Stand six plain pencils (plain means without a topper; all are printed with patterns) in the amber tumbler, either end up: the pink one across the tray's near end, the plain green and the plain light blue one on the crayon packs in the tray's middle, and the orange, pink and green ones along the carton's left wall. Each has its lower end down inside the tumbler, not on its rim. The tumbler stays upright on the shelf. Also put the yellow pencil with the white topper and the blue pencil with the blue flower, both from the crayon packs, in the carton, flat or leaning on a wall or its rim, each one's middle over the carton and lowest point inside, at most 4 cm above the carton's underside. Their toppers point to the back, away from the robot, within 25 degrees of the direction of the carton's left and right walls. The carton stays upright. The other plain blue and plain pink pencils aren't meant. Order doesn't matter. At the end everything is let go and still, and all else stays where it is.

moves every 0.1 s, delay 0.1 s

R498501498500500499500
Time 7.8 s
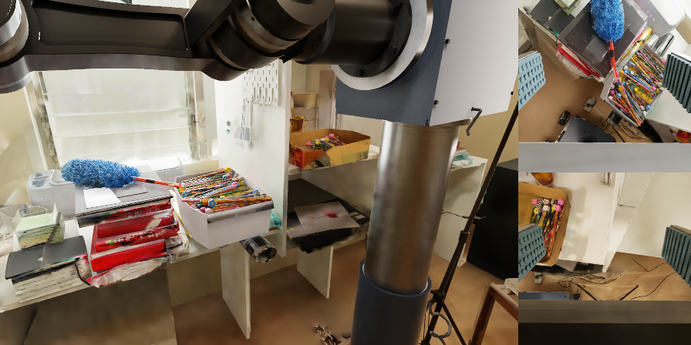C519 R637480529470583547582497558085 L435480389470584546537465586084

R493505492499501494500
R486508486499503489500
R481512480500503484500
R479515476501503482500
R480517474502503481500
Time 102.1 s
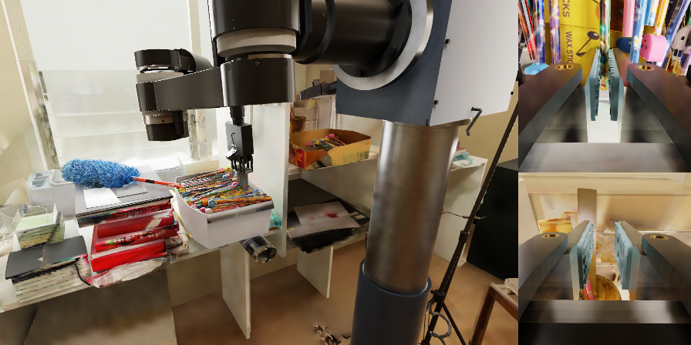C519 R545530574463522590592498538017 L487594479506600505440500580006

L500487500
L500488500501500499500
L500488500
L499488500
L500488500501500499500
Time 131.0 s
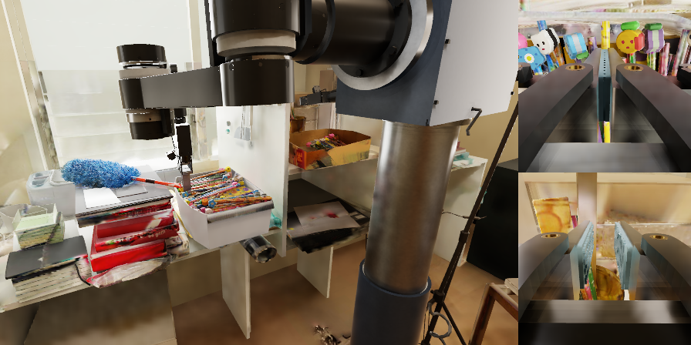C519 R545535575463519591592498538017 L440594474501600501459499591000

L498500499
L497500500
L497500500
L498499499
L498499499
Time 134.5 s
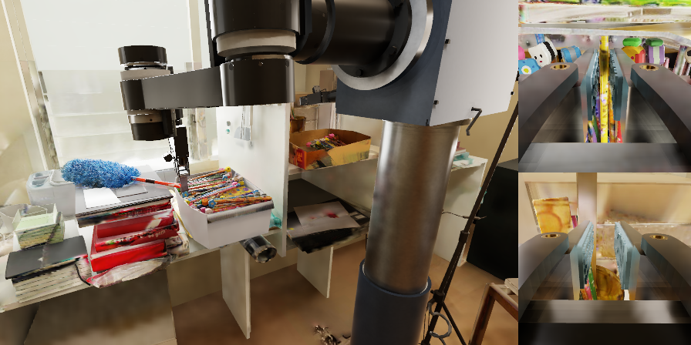C519 R545535575463519591592498538017 L438595473502600501457500590009

L499501502
hold
L499500502
L499500502500502500500
L500500502
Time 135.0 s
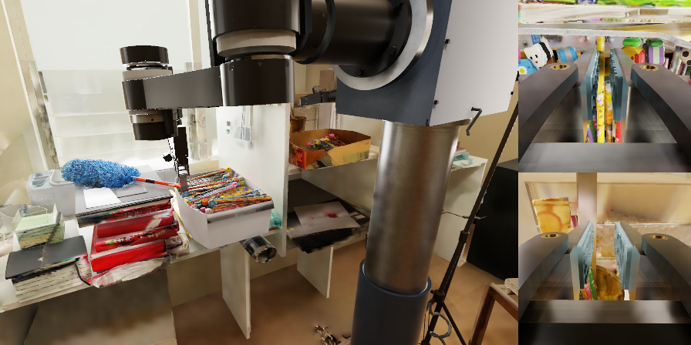C519 R545535575463519591592498538017 L438595474502600501458500591009

L500501501
L500503500
L500502500
L500502500
L500503500
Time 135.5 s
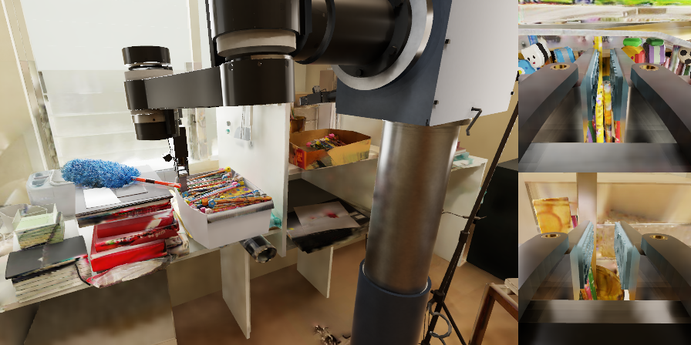C519 R545535575463519591592498538017 L438595474502600501459500591009

L501502500
L501502500
hold
L499502500500500500495
L499502500500500500495
L499501498500500500495
L500498499
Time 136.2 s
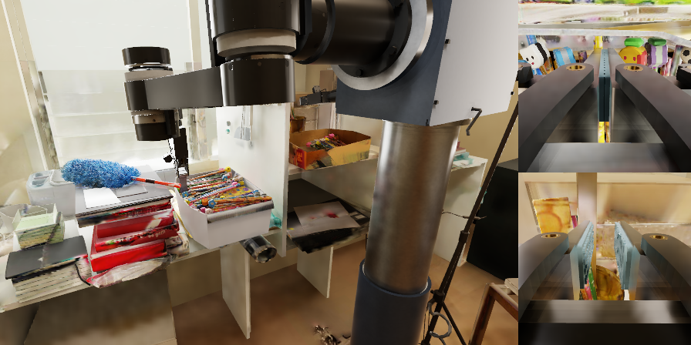C519 R545535575463519591592498538017 L438596474502600501459500591000

hold
hold
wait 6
L500498500
L500496500499498500500
L500497499499498500511
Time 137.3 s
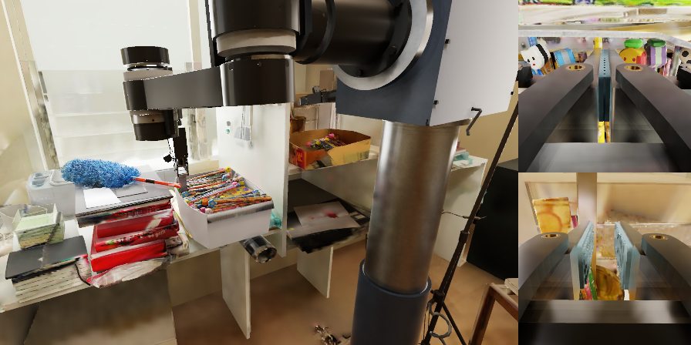C519 R545535575463519591592498538017 L437595474502600501458500591000

L501499498500500500511
L501500497500500500511
L500500497
L501500498
L501500498
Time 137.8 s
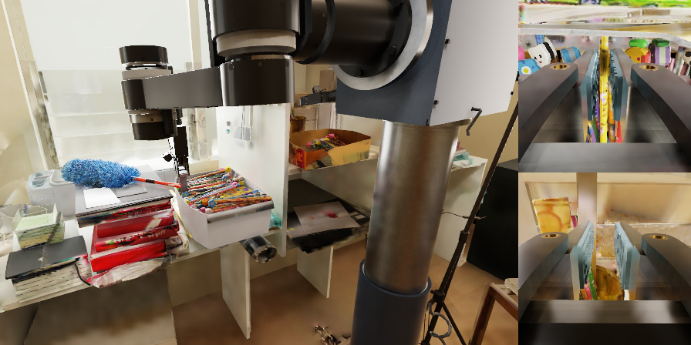C519 R545535575463519591592498538017 L438595473502600501457500590009

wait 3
L499501500
L500502500
L500502500
L500502500
L500502500
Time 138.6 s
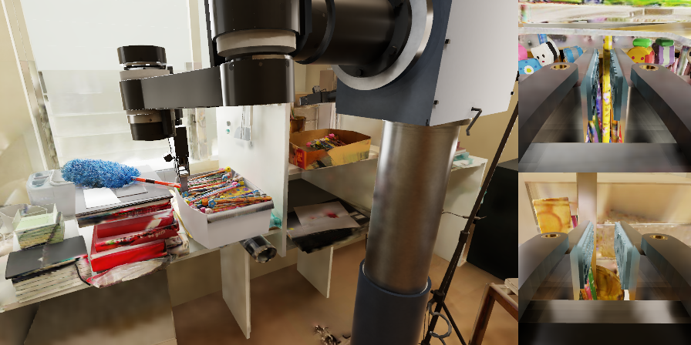C519 R545535575463519591592498538017 L438595473502600501457500590009

hold
hold
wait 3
L499501501
L499501501
L499500501
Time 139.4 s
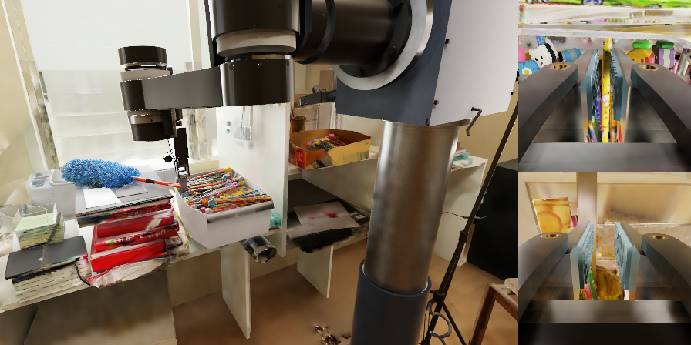C519 R545535575463519591592498538017 L438596473502600501457500590009

L499500501
L499500500
L499500501
L499500502
L499500502
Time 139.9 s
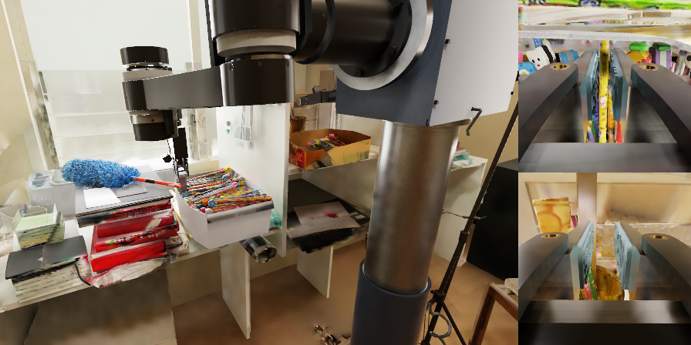C519 R545535575463519591592498538017 L437596474502600501457500590009

L499500502
L499500502
L499500502
hold
hold
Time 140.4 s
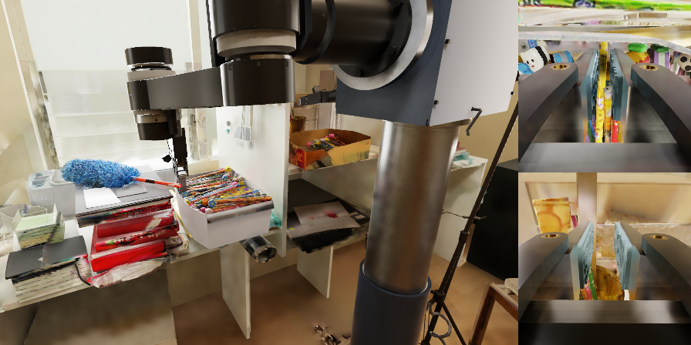C519 R545535575463519591592498538017 L437596474502600500457500590009

hold
hold
L500500499501504500500
L501499499502508500500
L500499498501505500500
hold
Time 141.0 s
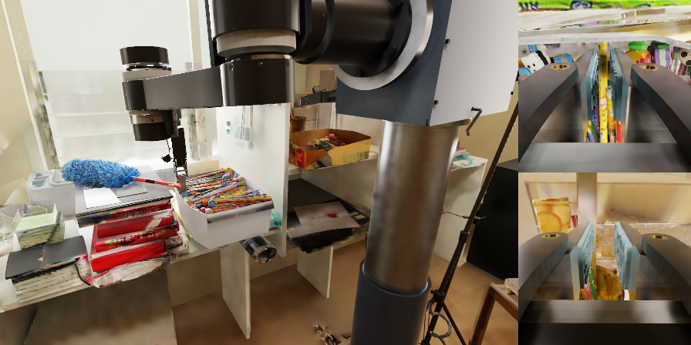C519 R545535575463519591592498538017 L437596474502600502463499593009

L499501500
L499502500
L500503500
hold
hold
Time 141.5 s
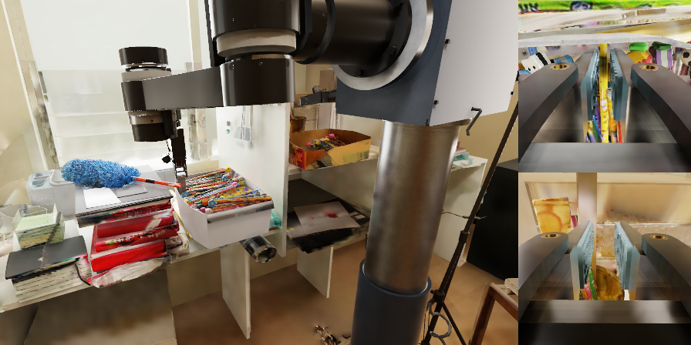C519 R545535575463519591592498538017 L437596474502600502464499593009

L500502500
L500503500
hold
hold
hold
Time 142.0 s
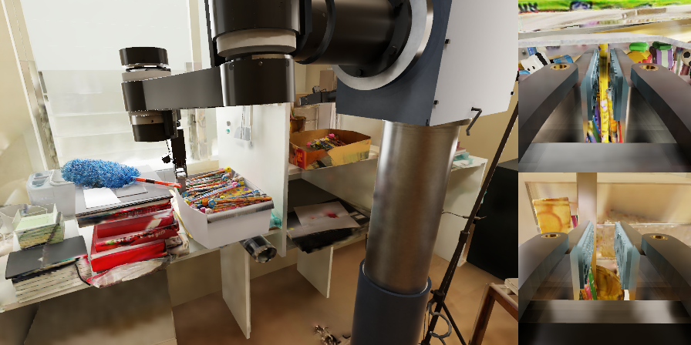C519 R545535575463519591592498538017 L437596474502600502464499593009

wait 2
L501501500500500500495
L500501500500500500495
L500501500500500500495
L501501500500500500495
L501501500500500500495
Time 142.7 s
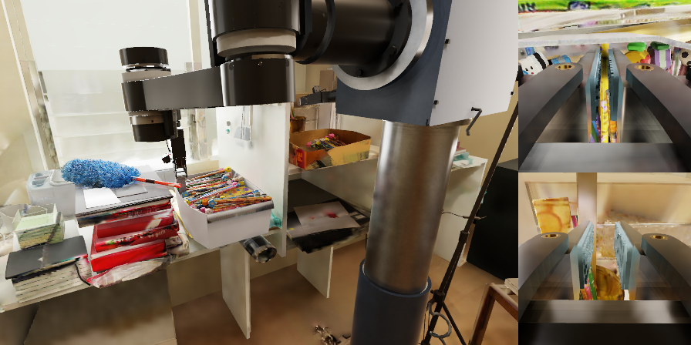C519 R545535575463519591592498538017 L437596474502600502464499593006

L500501499500500500495
L500501499500500500507
hold
hold
hold
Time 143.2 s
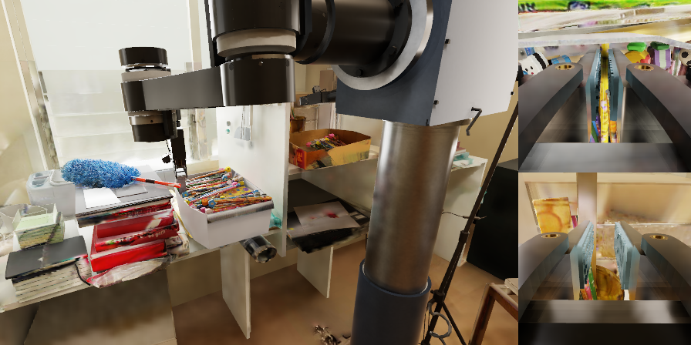C519 R545535575463519591592498538017 L437596474502600502464498593006

L502496499498499503500
L503491499497498505500
L503488499497498507500
L503488498497498507500
L501488498497499507500
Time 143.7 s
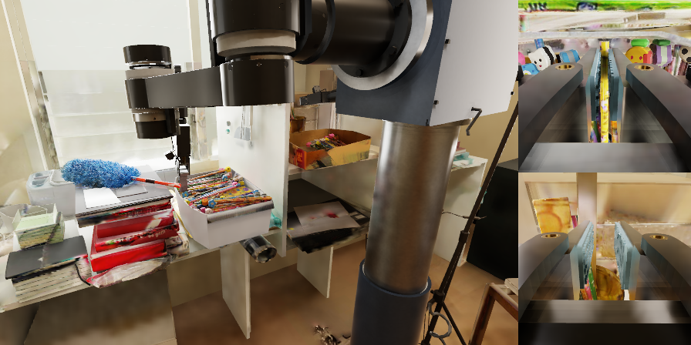C519 R545535575463519591592498538017 L438593473493600498461499592006

L499488498497500508500
L495489498498500507500
L492490498498499505500
L490492497498499503500
L491494497499499502500
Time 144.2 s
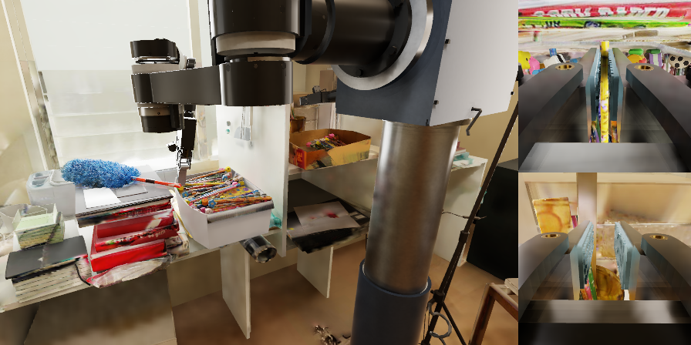C519 R545535575463519591592498538017 L436588472483598493460499592006

L494497498
L494496499500499501500
L491493499
L491490499
L494489499500498500500
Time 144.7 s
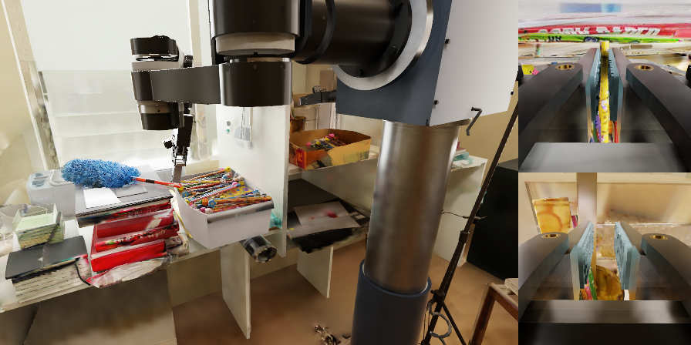C519 R545535575463519591592498538017 L432585472481598493459499591006

L497488500501498499500
L499488501501500497500
L500487501502500496500
L501487501502499495500
L500493501501500497500
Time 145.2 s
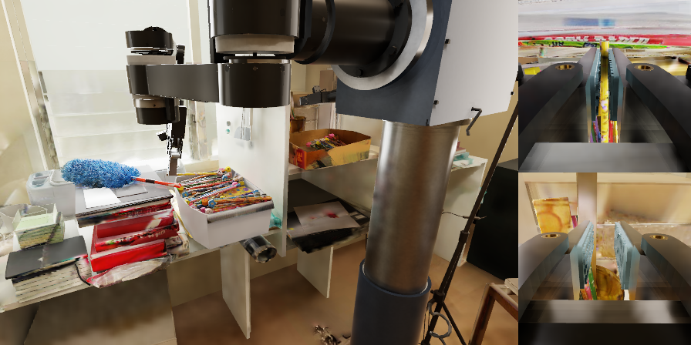C519 R545535575463519591592498538017 L431578472486599495458499591006

hold
hold
hold
L503501497500498498500
L512504489499493495500
L524507480496488490500
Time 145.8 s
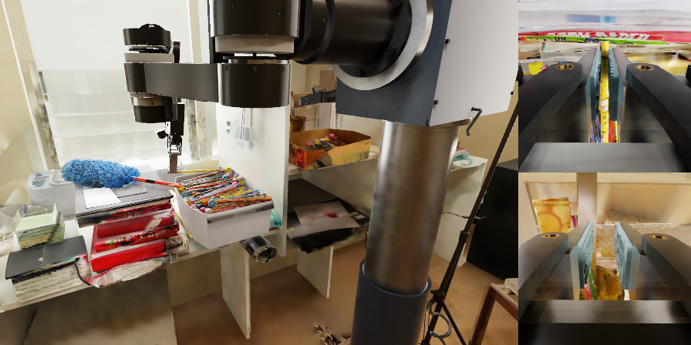C519 R545535575463519591592498538017 L432578470490599494453501588006

L535509471494483485500
L543506465492478482500
L548500460489476480500
L552493459486476479500
L552485460484476478500
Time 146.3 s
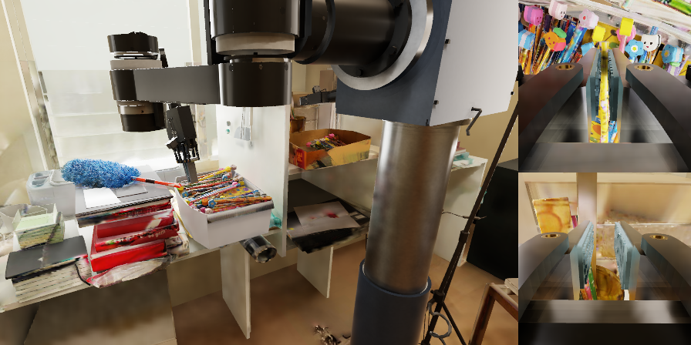C519 R545535575463519591592498538017 L456579452528594481428534560005

L548477462483477478500
L542471464482479479500
L536467468482482481500
L528467473483486484500
L520471478486490487500
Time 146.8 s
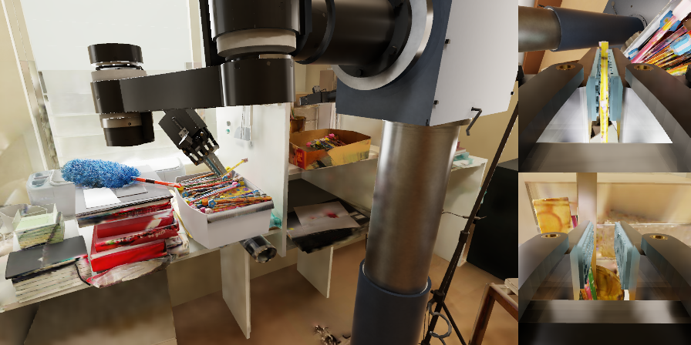C519 R545535575463519591592498538017 L478564434567568472433573515005

L513477484490493490500
L507486491494495494500
L503495496498498498500
hold
hold
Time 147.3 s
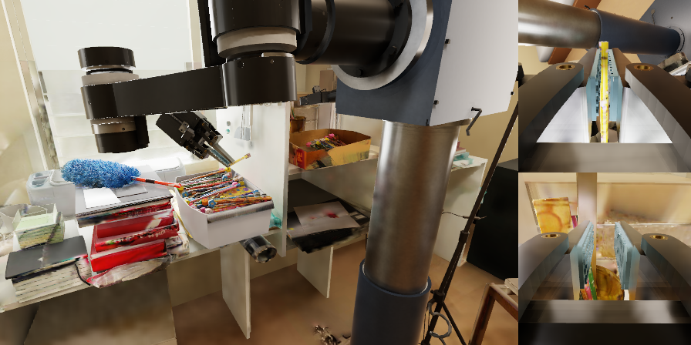C519 R545535575463519591592498538017 L481558429576559471439580503005

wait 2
R499500499
R498502496497500501500
R495504491494500502500
R492506486492500503500
R490508481490499503500
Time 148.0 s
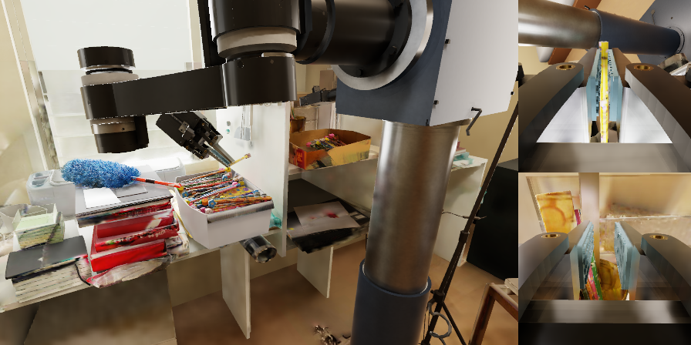C519 R544537572462525589592503538017 L481558429576559471439580503005

R489508476488499504500
R487509470486499505500
R486510464484499504500
R486510458483499504500
R487509452482498504500
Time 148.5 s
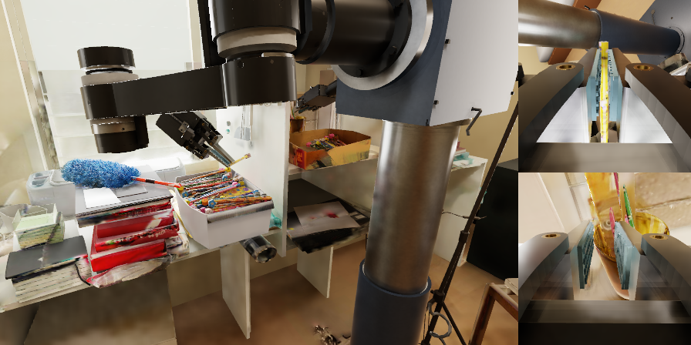C519 R538542557459543581591519537017 L481558429576559471439580503005

R489509447482498503500
R491508443482498502500
R494508438481498500500
R498507436481498499500
R501506435482498499500
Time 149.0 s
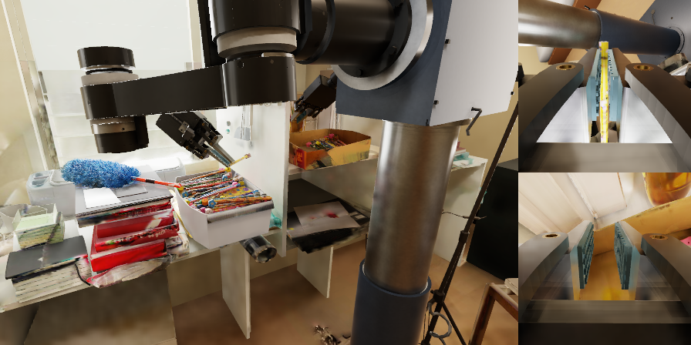C519 R534547527455566560589534530017 L481558429576559471439580503005

R506505436483499498500
R509504437484499497500
R512503439486499496500
R514502443487499495500
R516501449488499495500
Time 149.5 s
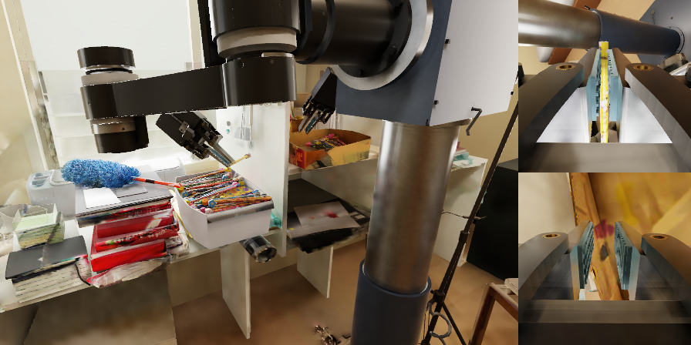C519 R538550491459584535591537520017 L481558429576559471439580503005

R516501455490499496500
R515500462492500496500
R513500470493500496500
R510500478495500497500
R506500488
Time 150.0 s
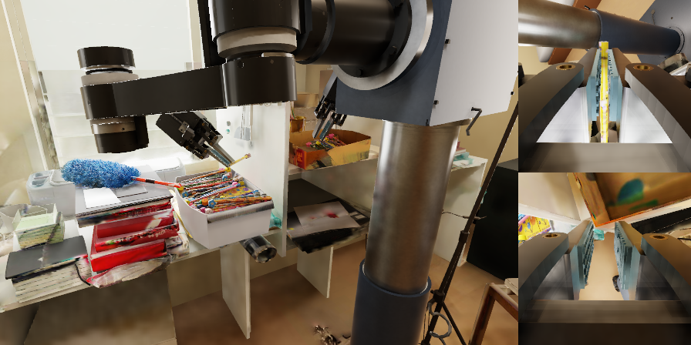C519 R546550473465591521593533515017 L481558429576559471439580503005

R502500495
hold
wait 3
R495500500499500501500
R482500498498503503500
R465500494497506505500
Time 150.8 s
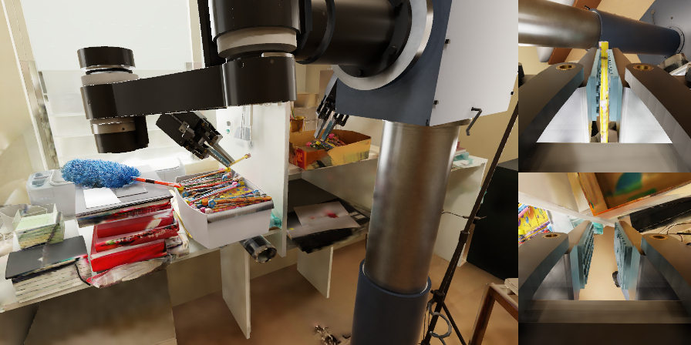C519 R545550472464591521593534514017 L481558429576559471439580503005

R450502488496508507500
R440503482495510509500
R435504476494510510500
R434505470493510511500
R438506466493510510500
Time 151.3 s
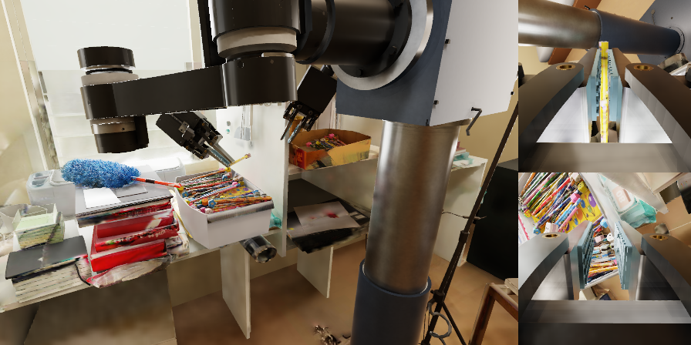C519 R512551463452586520586550490017 L481558429576559471439580503005

R445506464493509509500
R455505466493507508500
R467504471495504506500
R481503482497503503500
R493501492
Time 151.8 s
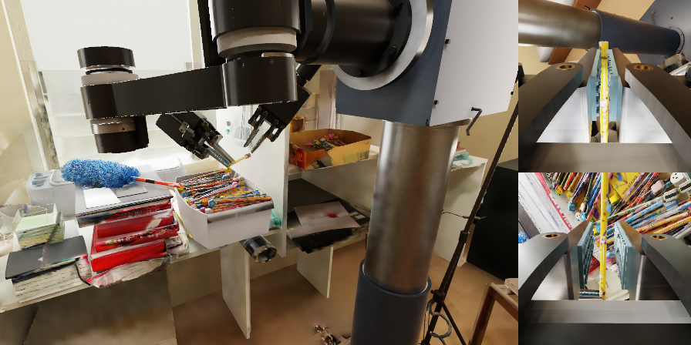C519 R491553448444581517577559475017 L481558429576559471439580503005

hold
hold
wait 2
R498504501
R495508502
R494510502
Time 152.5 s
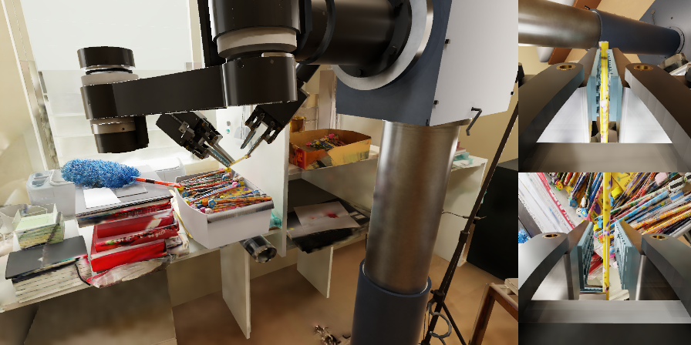C519 R490555448444581517577559474017 L481558429576559471439580503005

R494510501
R494510501
R494510501
R494510501
R494510501
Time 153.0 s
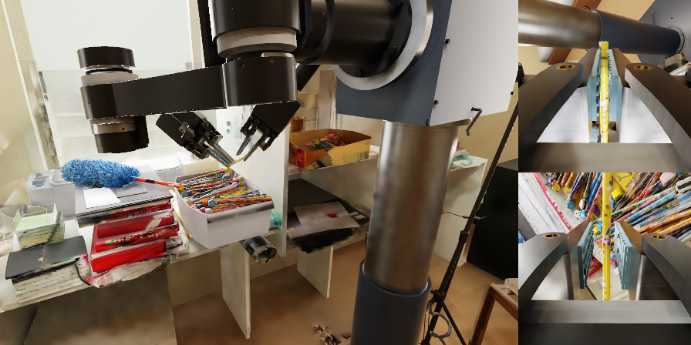C519 R487560449444581517577559474017 L481558429576559471439580503005

R497506501500499500495
R499502500500499500495
R500500500500500501494
R500500500500500500495
R500500500500500500495
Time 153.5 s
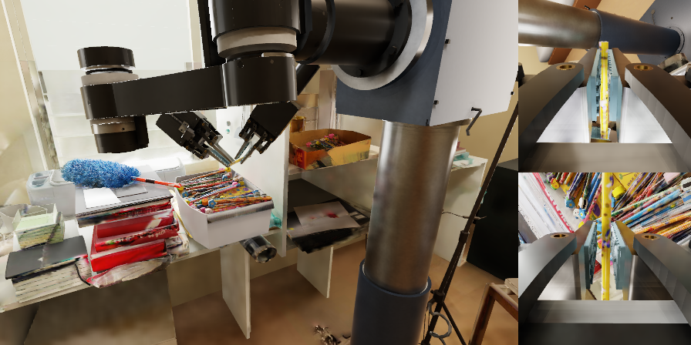C519 R486561449443581517577559474009 L481558429576559471439580503005

R500500500500500500495
R500500500500500500495
R500500500500500500495
R500500500500500500495
R500500500500500500507
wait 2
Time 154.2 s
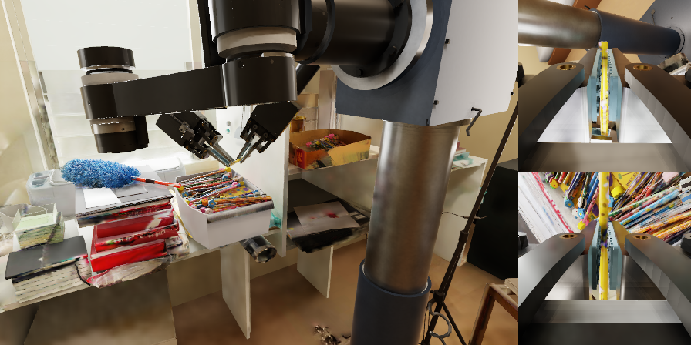C519 R486561449444581517577559475005 L481558429576559471440580503005

hold
L499500500500500500514
L500500500500500500508
L500500500500500500506
hold
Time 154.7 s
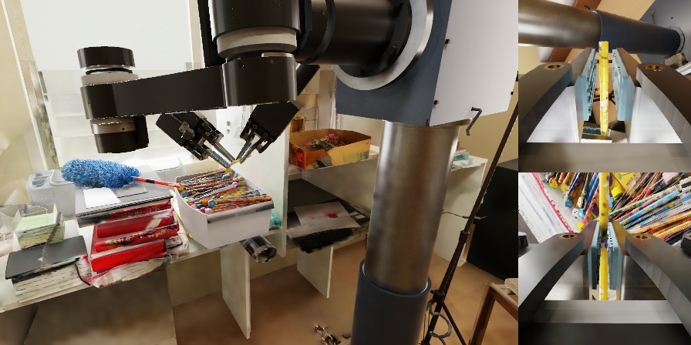C519 R486561449444581517577559475005 L481558429576559471440580503013

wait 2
L496496502
L492494504
L495496503
L496496502
L493494502
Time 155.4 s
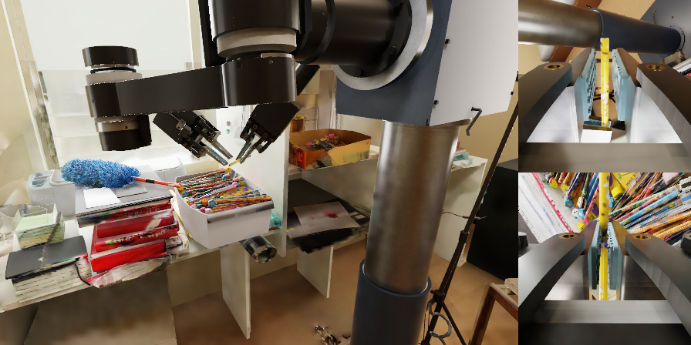C519 R486561449444581517577559475005 L479556431576558471440580503013

L494495502
R501495500 L494494499
R503489499 L493492495
R503487499 L493492493
R503487499 L492492493
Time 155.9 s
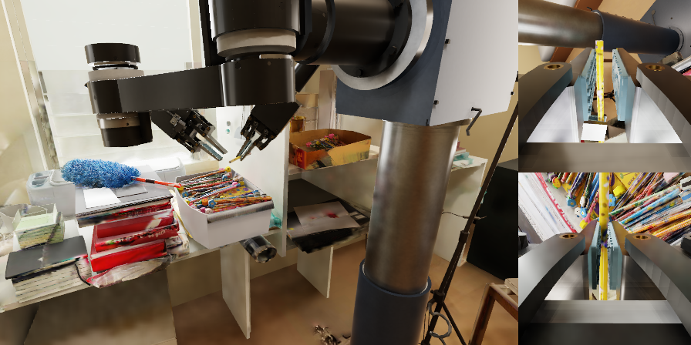C519 R486558448443581517577559475005 L476552429576558471440580503013

R504487500 L492491493
R504487500 L492491494
R502493500 L496495496
R500498500
hold
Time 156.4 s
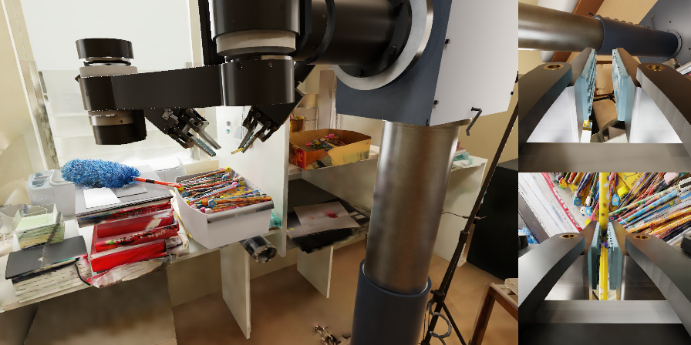C519 R488554448443581517577559475005 L473549427576558471440580503013

hold
hold
R504501501500499499500
R515504501499497495500
R529506501498493491500
R541506499497489488500
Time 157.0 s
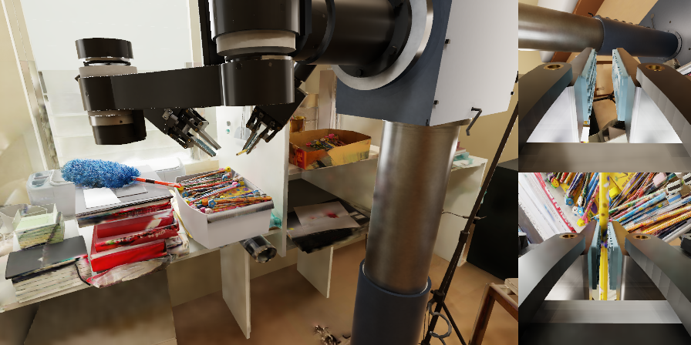C519 R494555448448585512582553479005 L473549427576558471440580503013

R551504497496486486500
R558501493494484486500
R561496488493482487500
R561491484491482489500
R556487483490483491500
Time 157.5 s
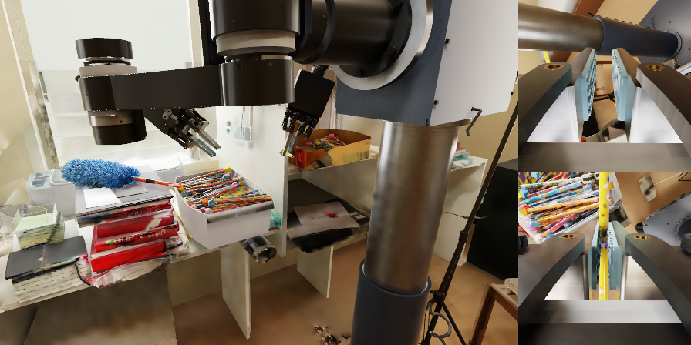C519 R524555442470595490595531504005 L473549427576558471440580503013

R548486484491485493500
R536487486493488495500
R522491491496493498500
R508496497
hold
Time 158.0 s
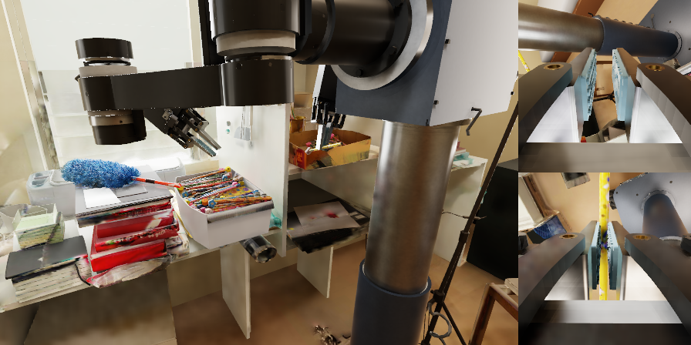C519 R540550437480595476595525519005 L473549427576558471440580503013

hold
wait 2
R498500506
R493501524504498501500
R489503548508496502500
R488504569511494502500
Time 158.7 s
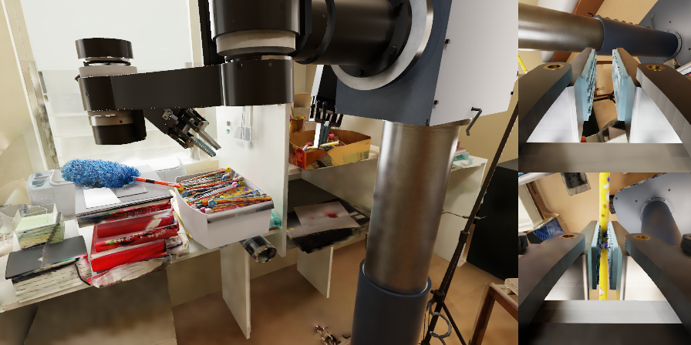C519 R538550446479596480594525525005 L473549427576558471440580503013

R491505586513494501500
R497505596514494499500
R506506599514494496500
R515506597513494494500
R521506588512495493500
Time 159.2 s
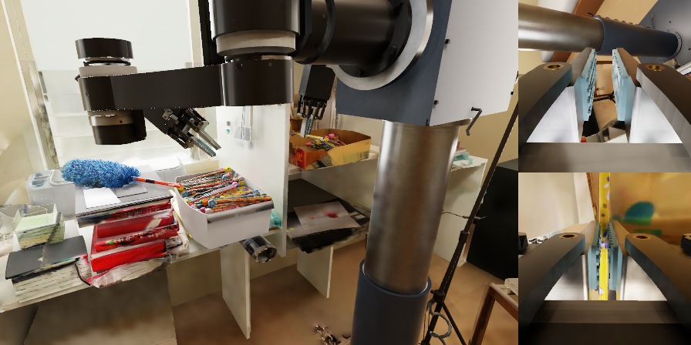C519 R538553495484599503589513543005 L473549427576558471440580503013

R524505575509496493500
R522503556506497494500
R515502533504499496500
R506501512
hold
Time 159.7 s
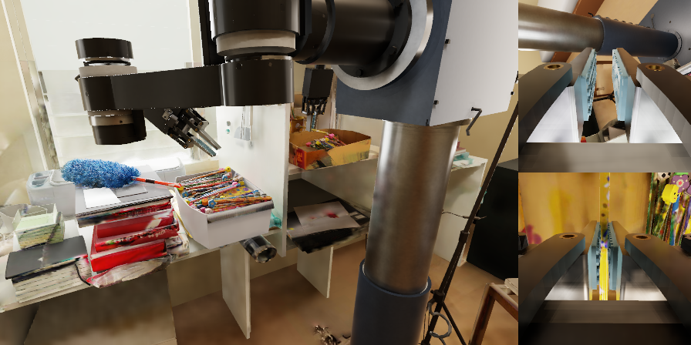C519 R547554521493599513588500547005 L473549427576558471440580503013

hold
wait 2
R500506500
R500511500
R501513500
R500514500
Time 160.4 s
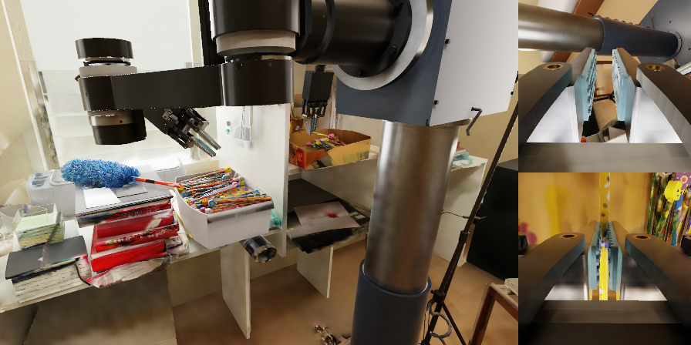C519 R547558520493599513588500548005 L473549427576558471440580503013

R500514500
R500513500
R500513500
R500514499
R500514499
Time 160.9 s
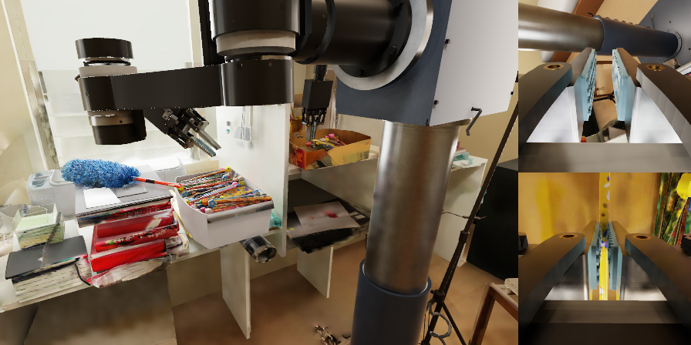C519 R547565520493599513588500548005 L473549427576558471440580503013

R501513500
R501513500
R500513500
R500514500
R500514500
